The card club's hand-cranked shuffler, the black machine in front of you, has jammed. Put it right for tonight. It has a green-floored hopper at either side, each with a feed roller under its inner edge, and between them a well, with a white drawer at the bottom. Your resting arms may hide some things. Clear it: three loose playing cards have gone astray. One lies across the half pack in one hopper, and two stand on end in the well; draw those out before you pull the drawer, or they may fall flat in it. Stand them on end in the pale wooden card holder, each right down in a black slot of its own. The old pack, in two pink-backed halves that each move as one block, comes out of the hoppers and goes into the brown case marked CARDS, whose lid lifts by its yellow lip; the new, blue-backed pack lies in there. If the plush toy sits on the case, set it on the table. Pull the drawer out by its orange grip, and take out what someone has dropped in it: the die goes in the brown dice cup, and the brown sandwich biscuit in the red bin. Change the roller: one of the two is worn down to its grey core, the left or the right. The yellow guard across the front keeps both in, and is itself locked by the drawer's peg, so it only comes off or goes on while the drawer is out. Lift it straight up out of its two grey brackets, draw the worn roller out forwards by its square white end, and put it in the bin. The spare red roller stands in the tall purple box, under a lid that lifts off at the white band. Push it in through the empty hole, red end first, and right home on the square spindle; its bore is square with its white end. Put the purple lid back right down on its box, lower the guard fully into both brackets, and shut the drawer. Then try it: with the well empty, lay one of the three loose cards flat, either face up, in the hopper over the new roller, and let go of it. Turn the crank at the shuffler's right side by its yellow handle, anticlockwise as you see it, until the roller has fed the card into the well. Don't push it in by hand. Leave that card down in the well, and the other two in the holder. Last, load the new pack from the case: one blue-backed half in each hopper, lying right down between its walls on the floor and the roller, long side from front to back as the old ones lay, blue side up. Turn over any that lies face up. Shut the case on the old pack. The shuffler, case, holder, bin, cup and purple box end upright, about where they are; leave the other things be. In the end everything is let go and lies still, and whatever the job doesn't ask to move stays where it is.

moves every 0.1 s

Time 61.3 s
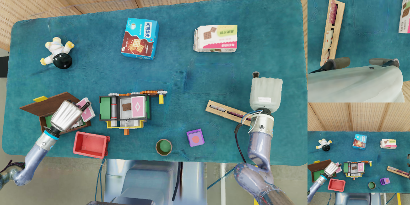C578 R549687278494599515510486599039e543592200 L384697263533594506566472569061e320618193

L477503496502496497490
L472503494501497497490
L462505492501497499490
L477502495
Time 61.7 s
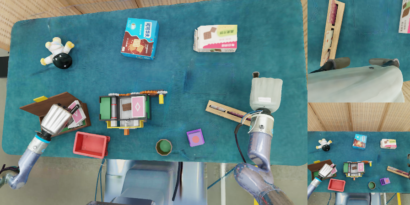C578 R549687278494599515510486599039e543592200 L373698261537592508562469572061e318618189

L477502495500501503490
L472503492498502504490
L463504492498502506490
L477502495499502504490
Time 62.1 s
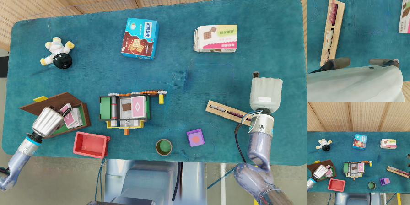C578 R549687278494599515510486599039e543592200 L362700258533594505565474572060e317613188

L477502494499504506490
L472503491497506508490
L464503491497506511490
L478501495499504507490
